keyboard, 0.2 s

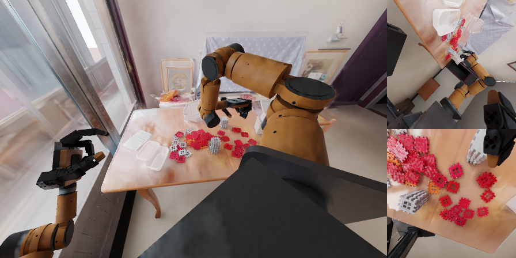R 307 540 747, 7 100 -6, -98 8 20, 70, tips -95 -71 152, -118 -143 155, -93 -160 151, -38 -90 41, -19 -109 34. L -334 357 302, 97 -2 26, -26 -10 96, 69, tips -93 70 152, -117 143 154, -92 160 151, -37 91 42, -18 109 35. Base. Head -38 42. Camera 686, 0 66 75, 100 0 0

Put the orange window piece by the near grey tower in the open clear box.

R> a25 f60 s50 k4 q3 l1 x1 little 0 0 -1 L> x1 B 0 0 0.1
